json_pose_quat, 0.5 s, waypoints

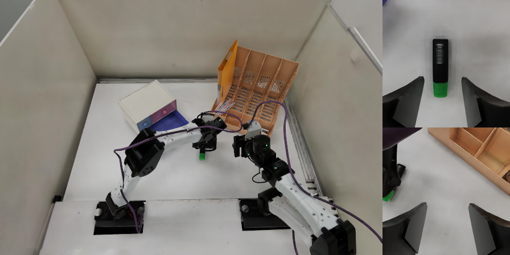R 253 -218 144, 84 23 -49, 26 -96 0, 59. L 290 -62 55, 43 -6 -90, -9 -100 2, 57. Camera -171 22 969, 52 -2 -85, -2 -100 1
{"right": {"position": [0.253, -0.218, 0.144], "rotation": [0.067, -0.856, -0.114, -0.500], "gripper": 0.059}, "left": {"position": [0.290, -0.062, 0.055], "rotation": [0.021, 0.974, -0.040, 0.223], "gripper": 0.057}}

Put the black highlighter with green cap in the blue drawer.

{"right": {"position": [0.252, -0.218, 0.143], "rotation": [0.068, -0.858, -0.115, -0.496], "gripper": 0.060}, "left": {"position": [0.285, -0.058, 0.024], "rotation": [0.010, 0.976, -0.044, 0.213], "gripper": 0.058}}
